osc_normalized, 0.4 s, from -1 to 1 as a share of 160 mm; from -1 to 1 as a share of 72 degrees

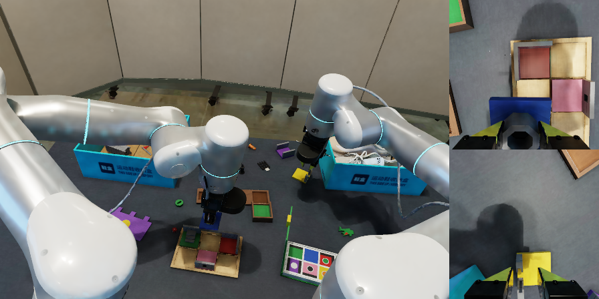R 876 -282 107, 8 -1 -100, 51 86 4, 26. L 586 57 128, 10 6 -99, -99 13 -9, 34. Camera 15 -3 911, 75 3 -66, 7 -100 4

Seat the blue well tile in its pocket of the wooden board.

[0.035, -0.057, -0.131, -0.031, -0.023, 0.028, 0.41, -0.095, 0.005, -0.220, 0.130, 0.048, 0.060, 0.45]
